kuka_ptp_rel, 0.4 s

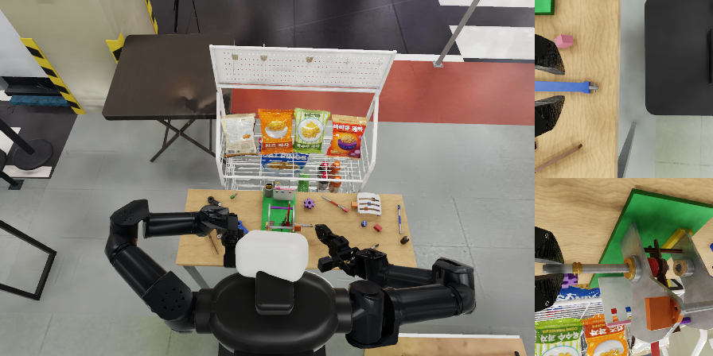R joints 135 -101 -77 -126 10 22 -26, 387 -203 76, 77 47 -43, 49 -3 87, 11. L joints -84 50 -115 -121 -31 -10 -66, 306 140 47, 3 -1 -100, 3 100 -1, 29. Camera -112 20 1347, 50 -1 -86, 0 -100 1

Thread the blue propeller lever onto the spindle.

R: GRIP(0.0)
L: PTP_REL {A1 1.49, A2 -1.27, A3 -0.81, A4 2.51, A5 -1.52, A6 -0.03, A7 1.80}
L: GRIP(29.8)
